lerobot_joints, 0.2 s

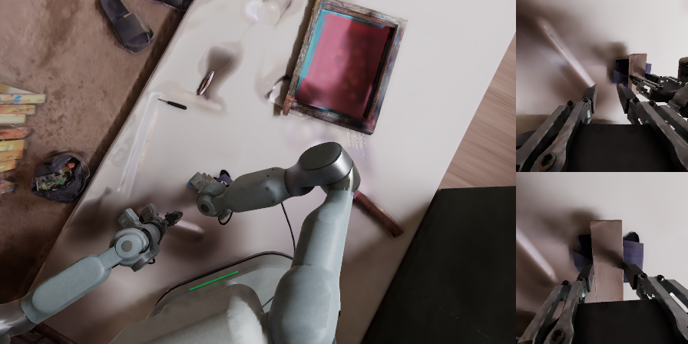R joints -12 56 -79 94 110 -24 50, 298 -94 60, 9 4 -100, 40 -92 0, 50. L joints 23 -44 61 -114 -131 -7 -58, 265 50 161, 11 -24 -97, 32 -91 26, 35. Camera 236 -222 1321, 6 -3 -100, -37 -93 0
{"right_j1.pos": -12.4, "right_j2.pos": 56.0, "right_j3.pos": -78.8, "right_j4.pos": 94.4, "right_j5.pos": 110.3, "right_j6.pos": -24.0, "right_j7.pos": 49.6, "right_grip.pos": 49, "left_j1.pos": 23.0, "left_j2.pos": -44.0, "left_j3.pos": 60.7, "left_j4.pos": -114.2, "left_j5.pos": -131.3, "left_j6.pos": -7.2, "left_j7.pos": -57.7, "left_grip.pos": 35}

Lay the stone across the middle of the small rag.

{"right_j1.pos": -12.5, "right_j2.pos": 56.6, "right_j3.pos": -79.3, "right_j4.pos": 93.3, "right_j5.pos": 109.8, "right_j6.pos": -23.6, "right_j7.pos": 48.8, "right_grip.pos": 9, "left_j1.pos": 23.0, "left_j2.pos": -44.0, "left_j3.pos": 60.7, "left_j4.pos": -114.2, "left_j5.pos": -131.3, "left_j6.pos": -7.2, "left_j7.pos": -57.7, "left_grip.pos": 36}
